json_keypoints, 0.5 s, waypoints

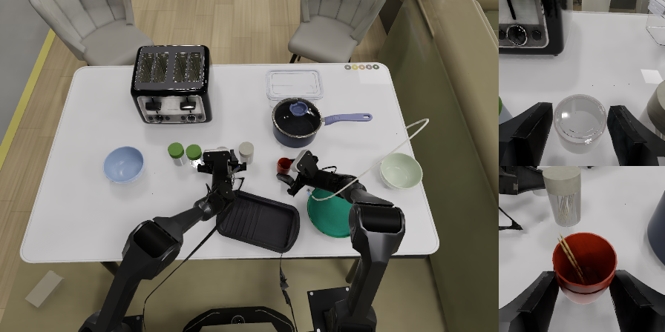R 459 -198 41, 52 67 -52, 78 -62 -1, 44. L 526 10 49, 90 -1 -43, -1 -100 0, 46. Camera 5 -46 975, 45 -3 -89, -6 -100 1
{"right": {"points": [396.1, -278.5, 103.9, 434.0, -178.1, 41.5, 484.0, -217.8, 40.5]}, "left": {"points": [417.5, 11.7, 100.2, 525.5, -22.8, 48.7, 526.4, 43.4, 48.8]}}

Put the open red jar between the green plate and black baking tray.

{"right": {"points": [393.9, -278.5, 85.4, 448.5, -191.4, 22.6, 464.1, -203.8, 22.2]}, "left": {"points": [418.3, 12.7, 77.8, 526.2, 1.0, 25.4, 526.4, 23.5, 25.6]}}
